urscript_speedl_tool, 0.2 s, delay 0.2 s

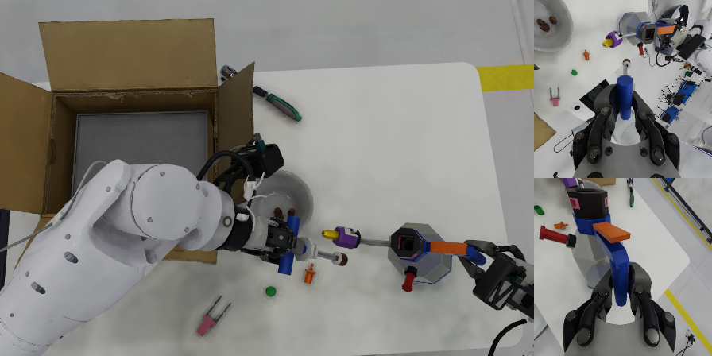R 327 811 82, -63 47 61, 54 -29 79, 17. L 36 685 75, 68 73 -10, 71 -69 -15, 19. Camera 970, 0 97 25, 100 0 0

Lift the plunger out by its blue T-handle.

speedl(in_tool([-0.101, 0.049, -0.011, -0.09, 0.63, 0.40]), a=5) # right
rq_move(255) # right
speedl(in_tool([-0.122, -0.096, -0.166, -0.37, 0.06, -0.14]), a=5) # left
rq_move(255) # left
